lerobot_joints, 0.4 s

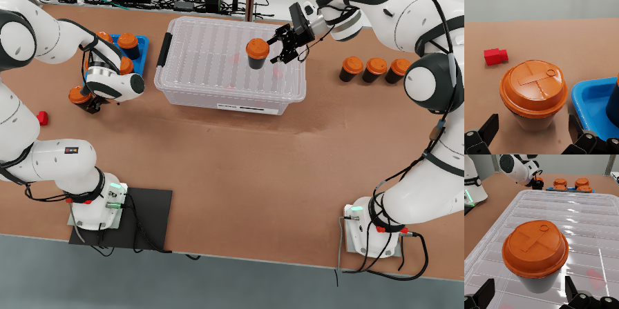R joints 21 26 3 -102 64 120 -116, 555 -85 241, -16 79 -59, 98 20 0, 89. L joints 10 13 -18 -152 83 120 -163, 381 659 70, 13 81 -57, 99 -15 1, 89. Camera -202 -2 1038, 37 2 -93, 9 -100 1
{"right_j1.pos": 21.0, "right_j2.pos": 25.7, "right_j3.pos": 3.0, "right_j4.pos": -101.6, "right_j5.pos": 64.4, "right_j6.pos": 120.2, "right_j7.pos": -116.2, "right_grip.pos": 99, "left_j1.pos": 10.4, "left_j2.pos": 13.2, "left_j3.pos": -18.2, "left_j4.pos": -152.2, "left_j5.pos": 83.4, "left_j6.pos": 120.0, "left_j7.pos": -163.2, "left_grip.pos": 99}

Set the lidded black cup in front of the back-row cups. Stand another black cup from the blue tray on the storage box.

{"right_j1.pos": 20.9, "right_j2.pos": 27.6, "right_j3.pos": 3.3, "right_j4.pos": -100.0, "right_j5.pos": 65.4, "right_j6.pos": 120.4, "right_j7.pos": -116.7, "right_grip.pos": 100, "left_j1.pos": 10.4, "left_j2.pos": 15.9, "left_j3.pos": -17.7, "left_j4.pos": -151.1, "left_j5.pos": 84.5, "left_j6.pos": 119.6, "left_j7.pos": -164.4, "left_grip.pos": 100}
